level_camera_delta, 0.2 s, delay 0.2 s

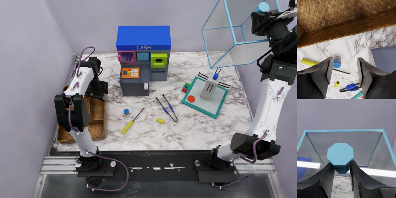R 386 402 572, -14 -25 96, 99 1 15, 26. L -266 861 510, -11 99 2, 16 0 99, 43. Camera 979, -1 87 49, 100 1 0

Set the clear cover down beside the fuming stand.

R543516560514507498474 L563510471500497490501
